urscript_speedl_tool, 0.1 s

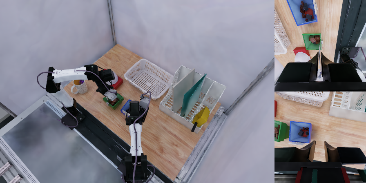R 29 1077 526, 33 69 65, 89 0 -46, 31. L -210 1032 650, 28 95 -17, -68 7 -73, 4. Camera 1235, 0 84 55, 100 0 0

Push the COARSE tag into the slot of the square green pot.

speedl(in_tool([-0.004, 0.006, 0.003, -0.04, -0.02, 0.01]), a=5) # right
rq_move(164) # right
speedl(in_tool([-0.009, 0.004, 0.000, -0.03, -0.01, -0.06]), a=5) # left
rq_move(255) # left
